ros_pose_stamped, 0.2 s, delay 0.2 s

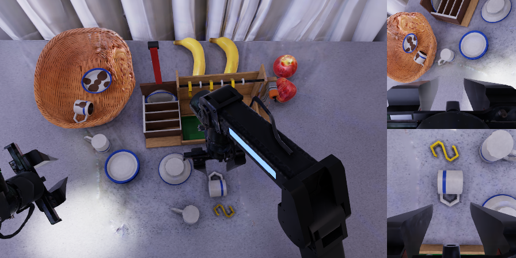R 347 -69 86, -28 0 -96, -3 100 1, 53. L 342 287 202, 53 -20 -82, -81 -40 -43, 43. Camera 156 18 804, 40 -5 -92, -9 -100 1
right_pose: {position: {x: 0.3467, y: -0.0692, z: 0.0859}, orientation: {x: 0.018, y: -0.990, z: -0.004, w: 0.140}}
right_gripper: {position: 0.0533}
left_pose: {position: {x: 0.3424, y: 0.2870, z: 0.2023}, orientation: {x: -0.785, y: 0.543, z: -0.289, w: 0.073}}
left_gripper: {position: 0.0426}

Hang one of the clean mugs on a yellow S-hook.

right_pose: {position: {x: 0.3327, y: -0.0716, z: 0.0773}, orientation: {x: 0.006, y: -0.984, z: 0.005, w: 0.175}}
right_gripper: {position: 0.0534}
left_pose: {position: {x: 0.3425, y: 0.2869, z: 0.2023}, orientation: {x: -0.785, y: 0.543, z: -0.289, w: 0.072}}
left_gripper: {position: 0.0427}
